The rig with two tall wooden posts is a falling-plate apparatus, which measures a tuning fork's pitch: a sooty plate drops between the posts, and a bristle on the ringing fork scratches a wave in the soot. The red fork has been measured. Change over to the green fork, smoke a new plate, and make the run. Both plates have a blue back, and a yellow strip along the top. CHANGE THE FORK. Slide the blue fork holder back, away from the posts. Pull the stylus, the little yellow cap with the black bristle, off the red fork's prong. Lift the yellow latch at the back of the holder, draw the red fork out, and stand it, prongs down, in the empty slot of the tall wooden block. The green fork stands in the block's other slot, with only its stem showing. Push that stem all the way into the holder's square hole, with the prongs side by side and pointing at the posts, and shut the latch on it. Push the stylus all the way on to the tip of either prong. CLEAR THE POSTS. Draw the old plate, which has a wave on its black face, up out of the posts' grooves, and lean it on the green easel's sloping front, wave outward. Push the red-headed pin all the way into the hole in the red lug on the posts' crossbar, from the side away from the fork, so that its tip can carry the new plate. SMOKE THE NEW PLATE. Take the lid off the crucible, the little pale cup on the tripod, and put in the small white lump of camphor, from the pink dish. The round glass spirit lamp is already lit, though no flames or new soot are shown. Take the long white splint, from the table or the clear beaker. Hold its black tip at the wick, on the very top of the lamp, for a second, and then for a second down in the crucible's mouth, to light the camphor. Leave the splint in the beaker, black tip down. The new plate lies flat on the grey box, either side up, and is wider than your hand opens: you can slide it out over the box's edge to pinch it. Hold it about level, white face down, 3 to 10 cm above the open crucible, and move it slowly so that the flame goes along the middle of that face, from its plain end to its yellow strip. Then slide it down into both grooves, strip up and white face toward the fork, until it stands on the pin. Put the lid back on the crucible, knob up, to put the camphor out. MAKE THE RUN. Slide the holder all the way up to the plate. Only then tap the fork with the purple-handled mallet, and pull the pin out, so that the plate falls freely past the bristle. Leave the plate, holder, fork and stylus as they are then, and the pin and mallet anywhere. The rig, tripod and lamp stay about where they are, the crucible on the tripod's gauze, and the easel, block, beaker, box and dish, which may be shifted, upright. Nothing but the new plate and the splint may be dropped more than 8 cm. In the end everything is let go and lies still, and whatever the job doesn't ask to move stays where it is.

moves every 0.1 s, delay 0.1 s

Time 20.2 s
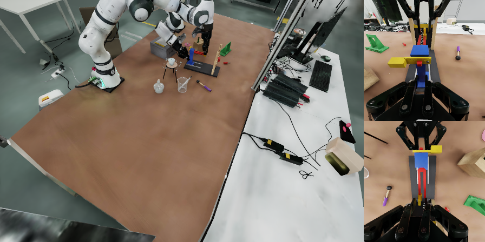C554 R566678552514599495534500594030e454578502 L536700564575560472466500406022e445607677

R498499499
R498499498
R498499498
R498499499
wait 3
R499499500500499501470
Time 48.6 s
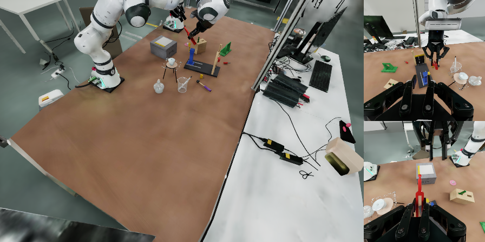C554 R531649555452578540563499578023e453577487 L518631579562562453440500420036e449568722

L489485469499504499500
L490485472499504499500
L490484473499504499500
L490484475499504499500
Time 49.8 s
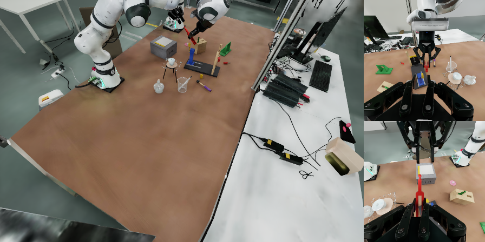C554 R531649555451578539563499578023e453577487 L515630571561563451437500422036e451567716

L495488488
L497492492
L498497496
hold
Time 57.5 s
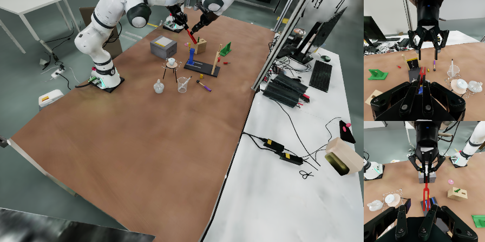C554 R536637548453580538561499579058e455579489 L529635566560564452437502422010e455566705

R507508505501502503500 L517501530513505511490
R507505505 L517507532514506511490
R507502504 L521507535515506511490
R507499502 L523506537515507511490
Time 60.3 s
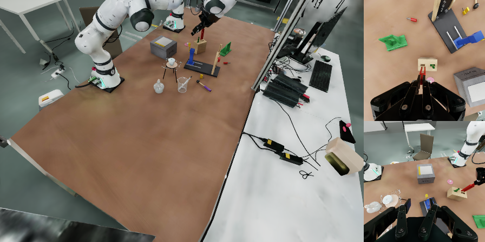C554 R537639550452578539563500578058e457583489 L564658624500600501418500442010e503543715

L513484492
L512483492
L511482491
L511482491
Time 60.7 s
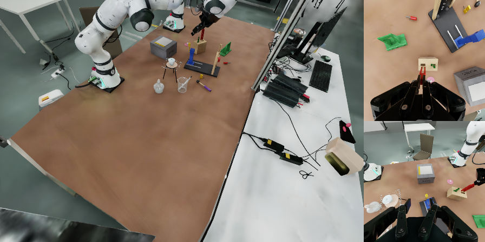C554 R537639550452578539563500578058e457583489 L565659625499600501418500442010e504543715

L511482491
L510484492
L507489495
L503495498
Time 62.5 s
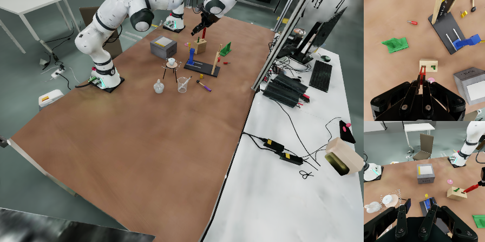C554 R537639550452578539563500578058e457583489 L567655623499600500418499443010e504543715

L500508497
L500507496
L501506496
L501505496
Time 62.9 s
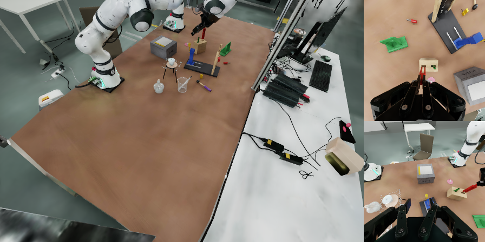C554 R537639550452578539563500578058e457583489 L567657623499600500417499444010e505543714

L501504496
L501503496
L501502496
L501501496
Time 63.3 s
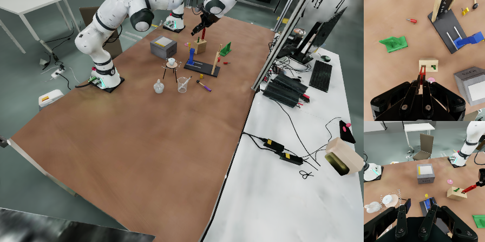C554 R537639550452578539563500578058e457583489 L567657623499600500417499444010e505543714

L502501496
L501501497
L500501498
hold
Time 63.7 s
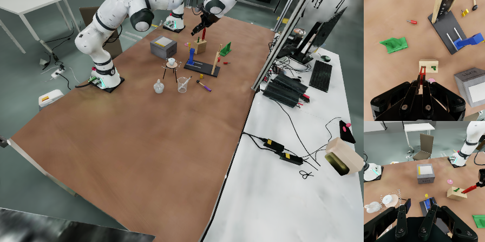C554 R537639550452578539563500578058e457583489 L567658623500600499418500443010e505543714

hold
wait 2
L500501499501501501490
L500502499502501502490
L500503499
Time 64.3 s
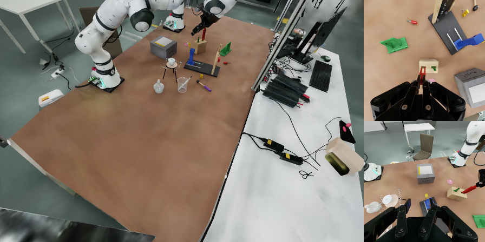C554 R537639550452578539563500578058e457583489 L567658623500600500417500443010e506543714

L499502498
L499501497
L500499497
L500499497
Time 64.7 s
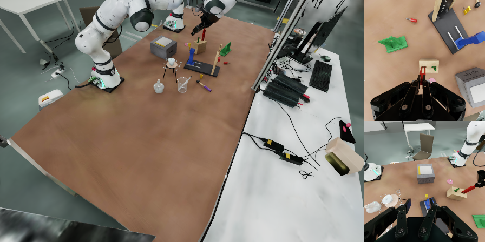C554 R537639550452578539563500578058e457583489 L567659623499600501417500444010e507543713

L500499497
L500500497
L500501497
L500503497
L500504497
L500504497
L500503498
hold
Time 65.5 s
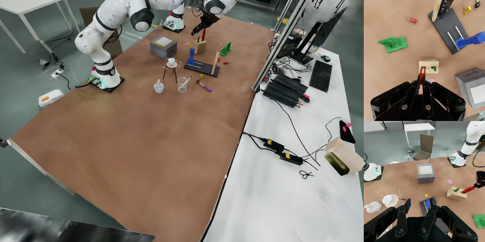C554 R537639550452578539563500578058e457583489 L567661623499600501417500444010e508543713

hold
hold
hold
hold
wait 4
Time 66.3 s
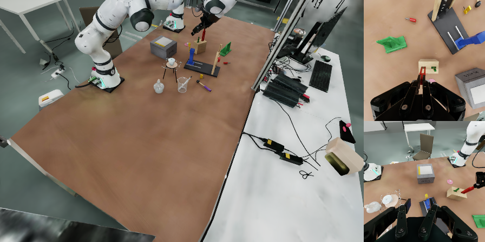C554 R537639550452578539563500578058e457583489 L567661622499600501417499444010e508543713

hold
hold
hold
hold
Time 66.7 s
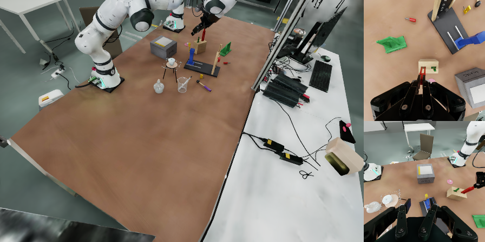C554 R537639550452578539563500578058e457583489 L567661622499600501417499444010e509543713

hold
L500505500
L501509500
L501518500
L501525499
L500534499
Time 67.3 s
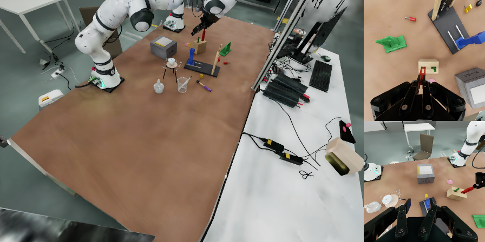C554 R537639550452578539563500578058e457583489 L567664622498600502417499444010e512544711

L500540500
L500543501
L500543501
L500537501
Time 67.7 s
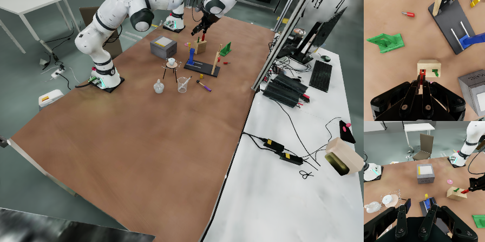C554 R537639550452578539563500578058e457583489 L567674622498600502417499444010e518545709

L499530501
L499522501
L500516501
L500511501
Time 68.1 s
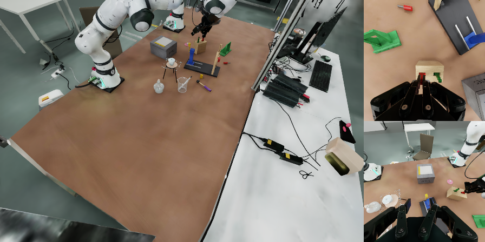C554 R537639550452578539563500578058e457583489 L567681622497600503417499444010e524546707

L500507501
L500505502499500498526
L500504502499500498526
L500504502499500498526
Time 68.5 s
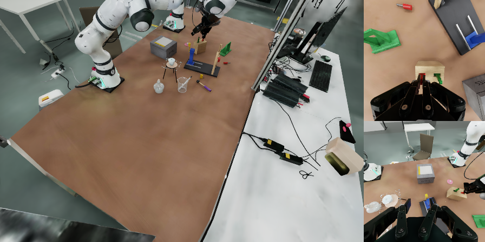C554 R537639550452578539563500578058e457583489 L567682622497600503418499443019e526547706

L499504501499500499516
L499504502
L498503503
L499502502
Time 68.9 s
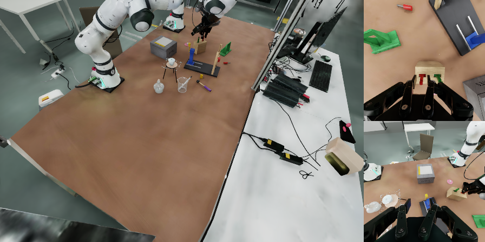C554 R537639550452578539563500578058e457583489 L567683622498600502418499443035e526547706

hold
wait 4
L501485500
L501472500
L495461497
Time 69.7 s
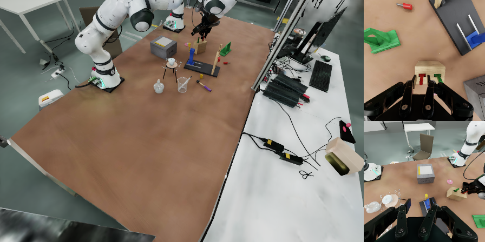C554 R537639550452578539563500578058e457583489 L568682621498600502418500443035e523546707

L488452495499500500500
L480457492
L476466491499502499500
L474477492
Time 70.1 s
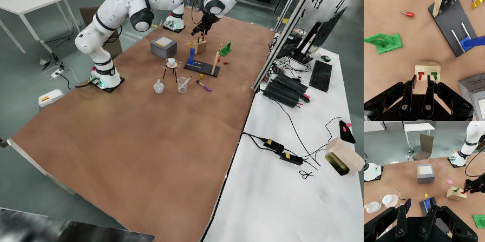C554 R537639550452578539563500578058e457583489 L565673619500600501418501443035e519545708

L476484493
L479488495
L482489497499499502500
L483489497
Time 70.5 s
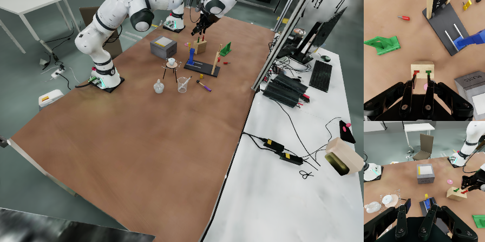C554 R537639550452578539563500578058e457583489 L560671616501600500417501444035e515544709

L484488497
L484488497
L484488497
L487488498
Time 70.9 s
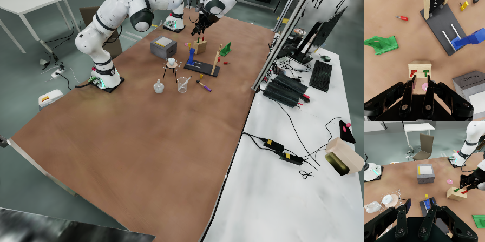C554 R537639550452578539563500578058e457583489 L558670615501600500417501444035e514544709

L489489500
L491489501
L491490501
L491490501
L491490501
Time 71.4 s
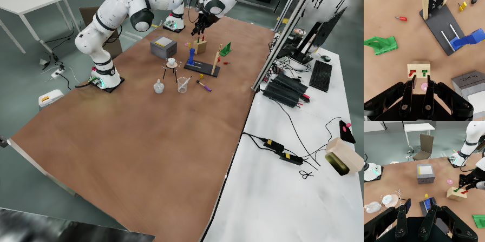C554 R537639550452578539563500578058e457583489 L557670615500600500417500444035e513544709

L493490501
L496492501
L499496501
hold
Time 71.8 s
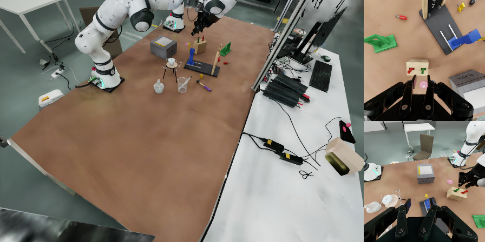C554 R537639550452578539563500578058e457583489 L555667615500600500418500443035e511544710

L501502500
L501503500
L501503500
L501503500
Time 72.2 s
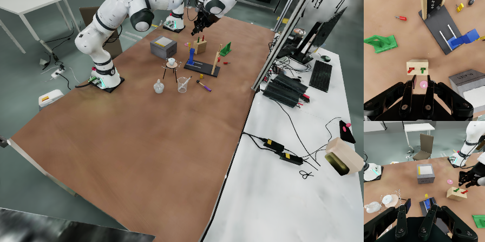C554 R537639550452578539563500578058e457583489 L555667615500600500418500443035e510544710

L501503500
L500503500
L500503499
L499503499
L499503499
L500518499
L500532498
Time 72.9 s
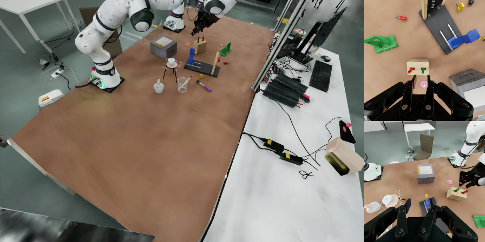C554 R537639550452578539563500578058e457583489 L555667615500600500418500443035e512544710

L501539497
L502542496
L503536495
L504530495
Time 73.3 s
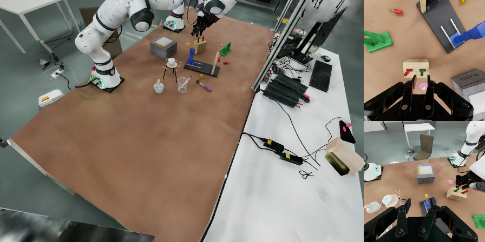C554 R537639550452578539563500578058e457583489 L554679616497600500417498444035e519545707

L505520495
L505513495499499497500
L505506496499500497500
L505502496499500496500
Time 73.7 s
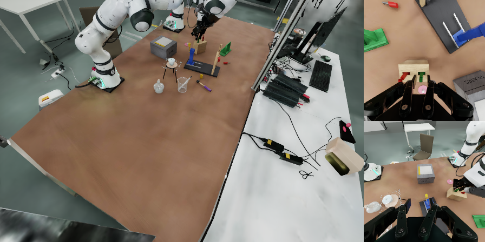C554 R537639550452578539563500578058e457583489 L554684616496600500417497444035e524547705

L505500496499499496500
L505500496499499496500
L504500496499499496464
L504500496499499496464
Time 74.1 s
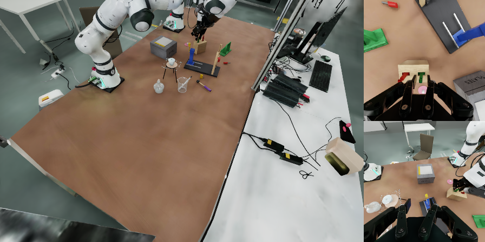C554 R537639550452578539563500578058e457583489 L555684615498600500417498444027e524547705

L503500497499499497465
L501500498499500499481
L499501499499500500490
L499501499499500500490
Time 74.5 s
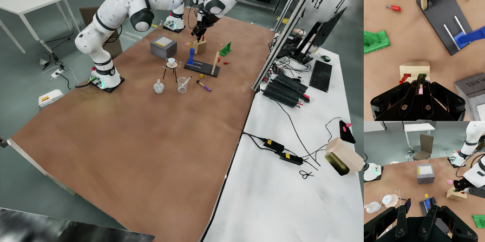C554 R537639550452578539563500578058e457583489 L556683614499600499418499443010e523546705

L499501499499500500490
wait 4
L499495500
L499489500
L499480500
L499470500
L500458500
L500448502
L500443502
L499442503
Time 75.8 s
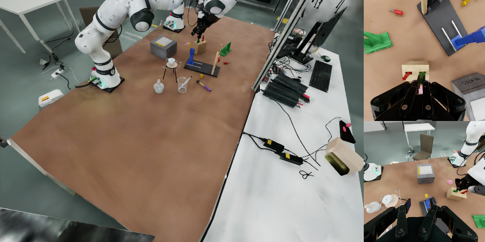C554 R537639550452578539563500578058e457583489 L556675614499600499418498443010e518545707

L498443504
L497444504
L496445504
L496446503
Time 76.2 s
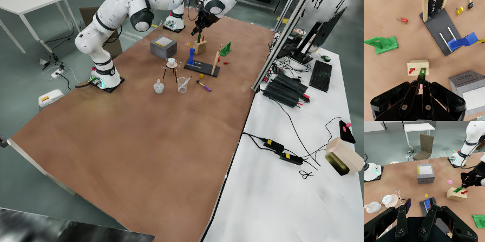C554 R537639550452578539563500578058e457583489 L557662614501600499418500442010e509544711

L488454491496500497490
L480462478492498493490
L477473479492498493490
L473479474490497491490
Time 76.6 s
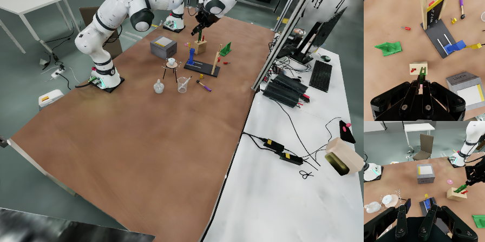C554 R537639550452578539563500578058e457583489 L554653608507600494419502442010e503543714

L473482472489495489490
L478485477490495489490
L479485477490495487490
L481484475489494486490
